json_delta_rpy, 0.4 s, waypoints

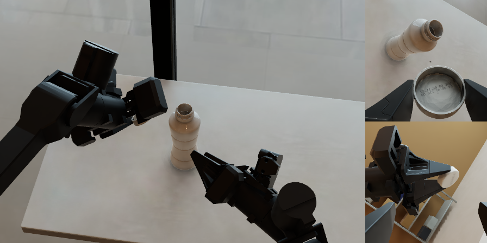R 216 -26 297, 55 82 13, 55 -24 -80, 65. L 297 102 285, 55 -39 -74, 13 -83 54, 33. Camera -385 -87 1173, 61 10 -79, 15 -99 0

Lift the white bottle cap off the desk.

{"right": {"position": {"x": -0.5, "y": 0.9, "z": 0.4}, "rotation": {"roll": 0.2, "pitch": 0.1, "yaw": -0.1}, "grip": 0.74}, "left": {"position": {"x": -48.3, "y": -54.0, "z": 36.0}, "rotation": {"roll": -18.7, "pitch": 26.5, "yaw": 5.9}, "grip": 0.26}}
